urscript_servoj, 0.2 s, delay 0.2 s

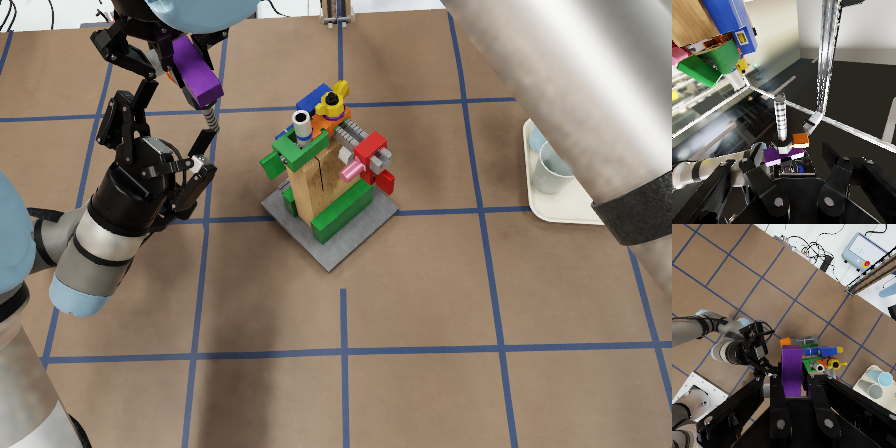R joints 125 -63 47 275 -91 0, 529 136 419, 16 9 -98, 57 -82 1, 29. L joints -77 -133 -111 -236 46 143, 533 165 358, 51 -60 61, 65 74 18, 88. Camera 170 -22 809, 41 3 -91, -2 -100 -4
servoj([2.1734, -1.0966, 0.8266, 4.8013, -1.5942, -0.0048]) # right
rq_move(170) # right
servoj([-1.3437, -2.3285, -1.9315, -4.1149, 0.8014, 2.4973]) # left
rq_move(1) # left

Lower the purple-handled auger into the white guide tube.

rq_move(255) # right
servoj([-1.3800, -2.3115, -1.9132, -4.1905, 0.8198, 2.5488]) # left
rq_move(41) # left
